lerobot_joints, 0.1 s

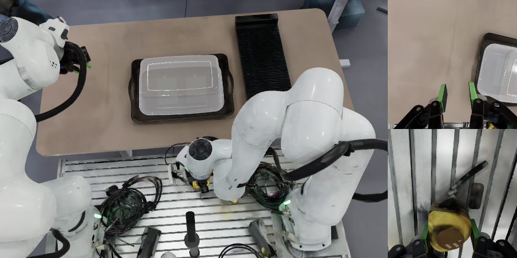R joints 55 13 12 -156 -17 168 -12, 125 -41 31, 0 0 -100, 99 13 0, 60. L joints 12 -32 -15 -146 -28 132 -2, 456 335 356, 31 -23 -92, 26 -91 31, 39. Camera -239 -13 1327, 41 -1 -91, -7 -100 -2
{"right_j1.pos": 55.3, "right_j2.pos": 12.7, "right_j3.pos": 12.3, "right_j4.pos": -156.3, "right_j5.pos": -16.9, "right_j6.pos": 168.4, "right_j7.pos": -11.7, "right_grip.pos": 68, "left_j1.pos": 12.5, "left_j2.pos": -31.6, "left_j3.pos": -15.4, "left_j4.pos": -146.4, "left_j5.pos": -27.6, "left_j6.pos": 132.0, "left_j7.pos": -2.4, "left_grip.pos": 45}

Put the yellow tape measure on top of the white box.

{"right_j1.pos": 50.5, "right_j2.pos": 0.5, "right_j3.pos": 20.5, "right_j4.pos": -158.5, "right_j5.pos": -2.7, "right_j6.pos": 158.9, "right_j7.pos": -22.1, "right_grip.pos": 23, "left_j1.pos": 12.5, "left_j2.pos": -31.6, "left_j3.pos": -15.4, "left_j4.pos": -146.4, "left_j5.pos": -27.6, "left_j6.pos": 132.0, "left_j7.pos": -2.4, "left_grip.pos": 46}
